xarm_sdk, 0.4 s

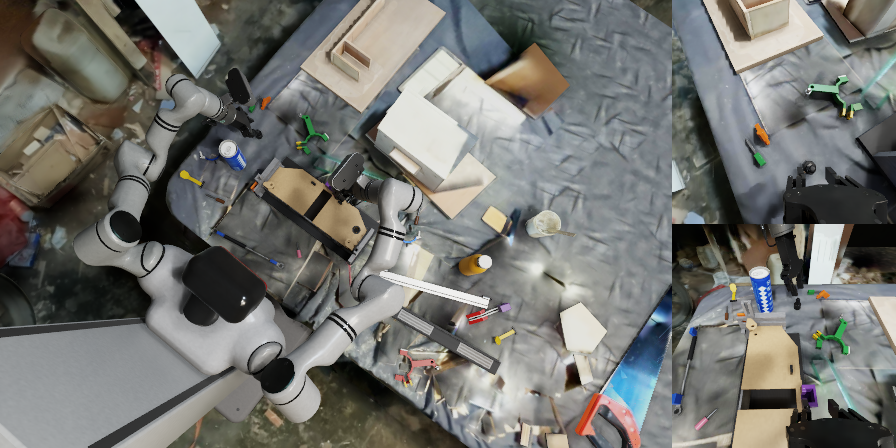R 435 -12 127, -1 51 -86, 100 2 0, 31. L 421 310 78, 29 -15 -95, -47 -88 0, 35. Camera 179 -200 1321, 14 11 -98, 63 -78 0
right.set_servo_cartesian([435.1, -11.5, 127.3, 179.8, -30.4, 91.5])
right.set_gripper_position(412)
left.set_servo_cartesian([421.1, 310.0, 78.0, -179.7, -18.8, -27.9])
left.set_gripper_position(466)

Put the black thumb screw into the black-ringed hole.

right.set_servo_cartesian([431.1, -11.1, 127.7, 180.5, -30.4, 91.8])
right.set_gripper_position(411)
left.set_servo_cartesian([412.6, 316.1, 71.5, -180.2, -15.7, -29.5])
left.set_gripper_position(458)
